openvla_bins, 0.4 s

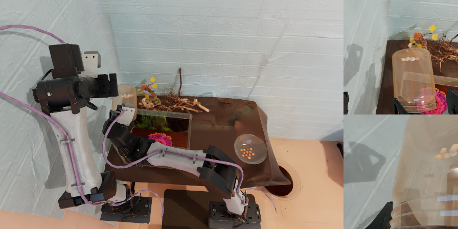R -231 -5 732, -45 -65 61, 74 12 67, 8. L -234 -98 611, -3 -23 97, 100 -5 2, 90. Camera 914, 0 -55 -84

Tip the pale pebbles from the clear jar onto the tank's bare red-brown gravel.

128 134 125 157 126 128 11 128 128 128 128 128 128 255
